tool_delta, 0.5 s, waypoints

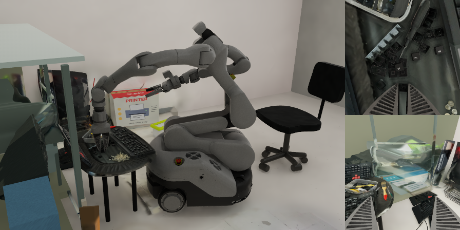R -173 624 2148, -93 36 -4, -5 -2 100, 119. L -396 820 1671, 0 100 0, 96 0 27, 15. Base. Camera 837, 0 34 94, 100 0 0

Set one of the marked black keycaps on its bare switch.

R500500500 L502501498500500501507 B500500500
